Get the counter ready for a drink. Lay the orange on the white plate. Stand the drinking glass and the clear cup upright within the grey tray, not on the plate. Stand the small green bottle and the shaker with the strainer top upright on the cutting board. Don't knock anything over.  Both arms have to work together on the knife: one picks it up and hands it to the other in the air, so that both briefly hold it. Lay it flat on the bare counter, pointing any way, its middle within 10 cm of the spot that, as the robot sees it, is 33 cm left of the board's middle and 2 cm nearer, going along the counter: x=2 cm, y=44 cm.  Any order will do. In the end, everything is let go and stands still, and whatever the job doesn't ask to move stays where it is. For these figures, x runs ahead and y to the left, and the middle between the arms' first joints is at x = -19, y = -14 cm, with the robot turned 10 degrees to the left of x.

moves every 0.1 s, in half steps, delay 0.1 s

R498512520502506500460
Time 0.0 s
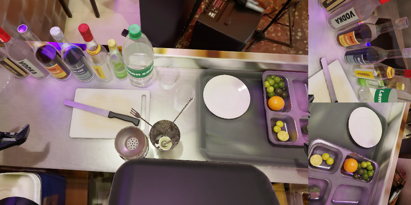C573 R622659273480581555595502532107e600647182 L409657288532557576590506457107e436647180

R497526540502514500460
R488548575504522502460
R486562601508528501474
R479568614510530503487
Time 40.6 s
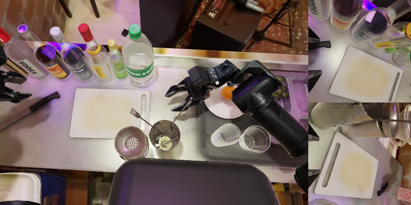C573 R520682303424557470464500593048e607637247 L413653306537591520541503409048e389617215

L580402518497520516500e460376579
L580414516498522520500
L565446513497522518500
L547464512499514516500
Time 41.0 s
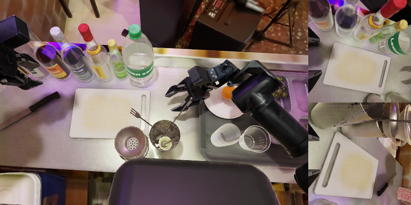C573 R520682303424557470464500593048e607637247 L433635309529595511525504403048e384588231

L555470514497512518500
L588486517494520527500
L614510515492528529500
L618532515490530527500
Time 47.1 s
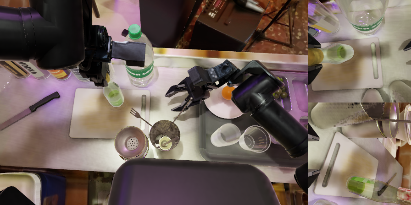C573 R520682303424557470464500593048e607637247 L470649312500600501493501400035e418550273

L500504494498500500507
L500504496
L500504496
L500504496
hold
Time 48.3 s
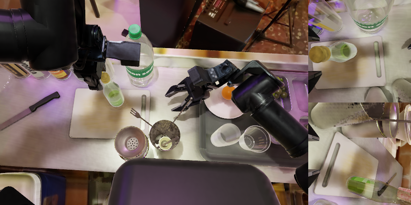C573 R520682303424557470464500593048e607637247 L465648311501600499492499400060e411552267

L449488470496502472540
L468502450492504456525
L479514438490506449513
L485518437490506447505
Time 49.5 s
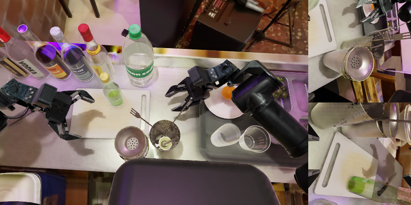C573 R520682303424557470464500593048e607637247 L463664281582553476474497403104e385607221

L559582463490506449500
L560580467492506452500
L564560473494502470500
L570544478497500484500
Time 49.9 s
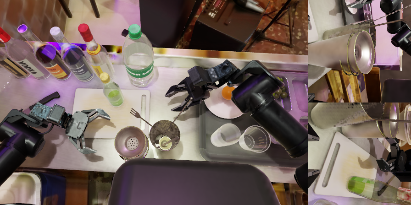C573 R520682303424557470464500593048e607637247 L474680273593522469469499405104e399633217

L555522484502502494500e535536491
L541514487
L520504496
L506502500
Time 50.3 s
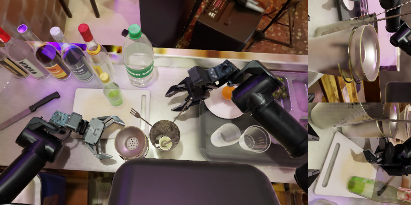C573 R520682303424557470464500593048e607637247 L484685269593517469468500405104e406640216

hold
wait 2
L514504497
L528508494
L541508489
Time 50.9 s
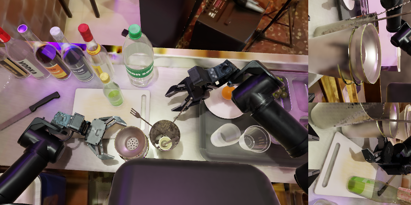C573 R520682303424557470464500593048e607637247 L486686269593518469468500405104e407641216

L549508486
L539504487
L527500492
L512500497500500500460
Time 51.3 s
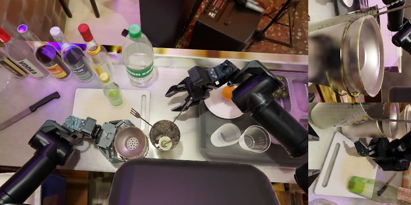C573 R520682303424557470464500593048e607637247 L494688267593518469468500405104e410643215

L506498498500500500460
L502500500500500500460
L500500500500500500460
L500500500500500500460
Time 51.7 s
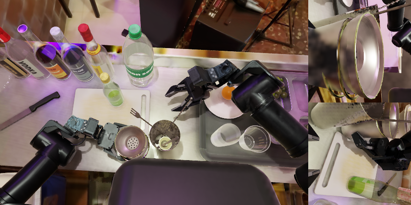C573 R520682303424557470464500593048e607637247 L495687266593517469468500405076e410644215

L500500500500500500460
L500500500500500500460
L492490497
L485478493
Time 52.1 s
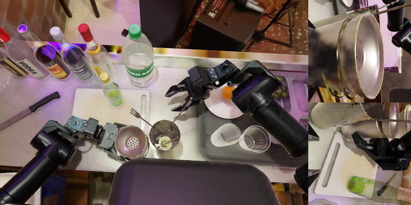C573 R520682303424557470464500593048e607637247 L495687266593517469468500405076e409643215

L481470491
L481468491
L490480495
L496492500
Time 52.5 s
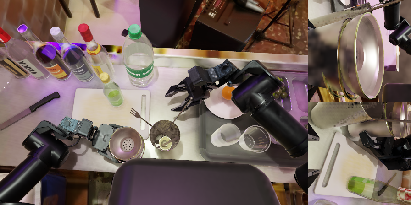C573 R520682303424557470464500593048e607637247 L491683264593518468468500405076e406640213

L500496502
L500496502
L500496502
L500496502
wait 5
L487500493
L475500488
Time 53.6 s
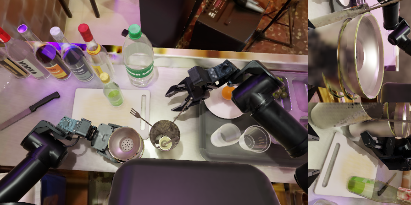C573 R520682303424557470464500593048e607637247 L491682264593517469468500405076e405639213

L455502494500494500490
L442502501500488500490
L435506535498472502490
L435504567498460502490
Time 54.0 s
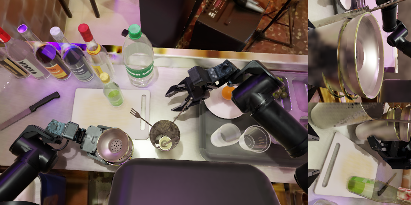C573 R520682303424557470464500593048e607637247 L483682265596517475475500403076e401636210

L437504583500456502490
L437504585500456502490e506502479
L441504583500458500490e510508479
L442504579500458500490
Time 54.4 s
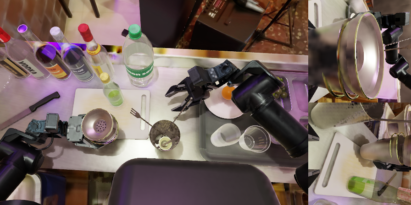C573 R520682303424557470464500593048e607637247 L470682282598517505505500400076e400634207

L466512545500476500490
L487518513500492500490
L500516502
L502512502
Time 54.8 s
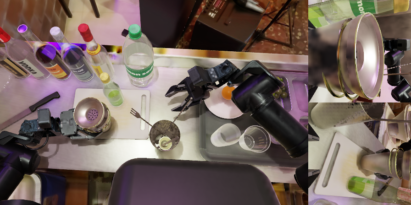C573 R520682303424557470464500593048e607637247 L464684289596517520520500402076e402635205

L502506500500500500527
L502502500500500500527
L500502500500500500525
L500502500500500500509
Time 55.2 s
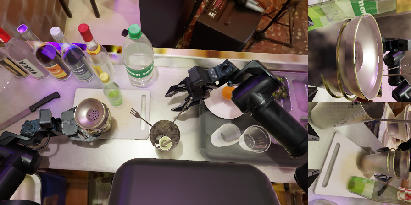C573 R520682303424557470464500593048e607637247 L465685290596517520520500402097e403636205

hold
hold
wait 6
L486496497
L473490494
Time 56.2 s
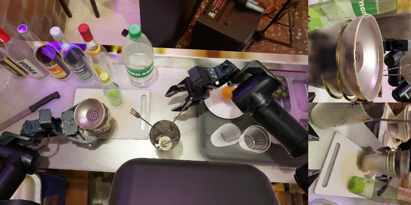C573 R520682303424557470464500593048e607637247 L464685289597517520520500402103e402635205

L445480488
L424474484
L414472483
L414472483
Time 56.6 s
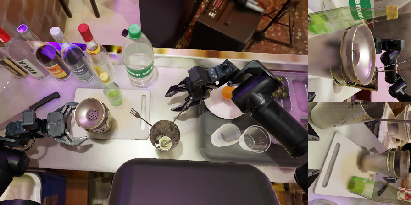C573 R520682303424557470464500593048e607637247 L454680287597516520520500402103e399631204

L435480487
L453488492e495488490
L478494496e501498492
L490498501
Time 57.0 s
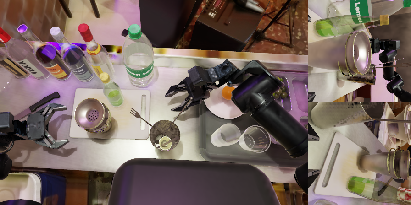C573 R520682303424557470464500593048e607637247 L442676285597517519520500402103e396627202

hold
hold
hold
hold
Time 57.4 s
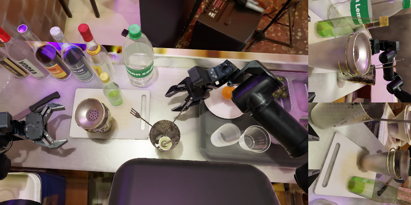C573 R520682303424557470464500593048e607637247 L442676285597517520520500402103e396627202

hold
hold
hold
hold
